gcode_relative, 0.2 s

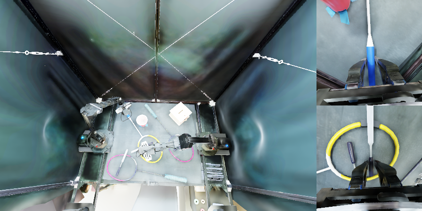R -80 44 28, 9 -25 -97, -94 -34 0, 17. L 276 284 17, -26 -21 -94, -60 80 -1, 23. Camera -234 -14 1242, 45 -1 -89, 2 -100 2

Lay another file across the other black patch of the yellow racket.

T1 G91 G1 X-0.5 Y-0.2 Z-0.8 A-0.1 B0.1 C0.0 S0.0
T2 G91 G1 X0.0 Y0.0 Z0.0 A0.0 B0.0 C0.0 S0.0
